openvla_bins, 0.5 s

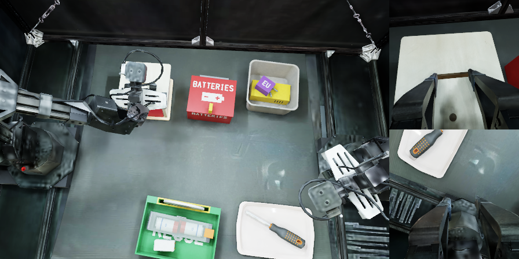R 308 136 695, -13 36 92, -43 -86 27, 31. L -150 -135 886, 6 -56 83, 100 8 -2, 40. Camera 923, 1 -30 -95

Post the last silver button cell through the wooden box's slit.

128 128 128 128 128 128 114 127 126 67 129 171 129 144
